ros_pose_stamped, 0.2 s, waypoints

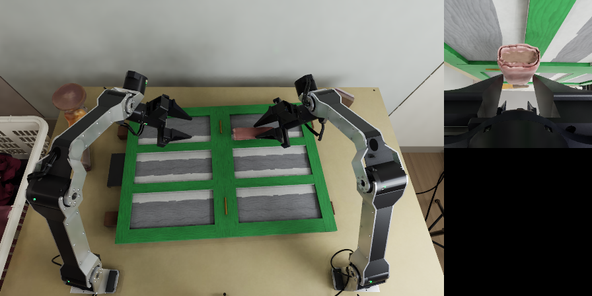R 422 -107 94, -4 81 -58, -100 -6 -2, 38. L 412 111 133, 4 -82 -57, 100 4 0, 61. Camera -1 15 810, 45 -1 -89, 0 -100 1
right_pose: {position: {x: 0.4221, y: -0.1065, z: 0.0944}, orientation: {x: -0.650, y: 0.608, z: 0.326, w: 0.318}}
right_gripper: {position: 0.0383}
left_pose: {position: {x: 0.4117, y: 0.1107, z: 0.1329}, orientation: {x: 0.614, y: 0.639, z: -0.320, w: 0.336}}
left_gripper: {position: 0.0609}

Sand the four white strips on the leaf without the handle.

right_pose: {position: {x: 0.4413, y: -0.1055, z: 0.0741}, orientation: {x: -0.647, y: 0.610, z: 0.332, w: 0.315}}
right_gripper: {position: 0.0000}
left_pose: {position: {x: 0.4118, y: 0.1106, z: 0.1332}, orientation: {x: 0.614, y: 0.639, z: -0.320, w: 0.336}}
left_gripper: {position: 0.0620}
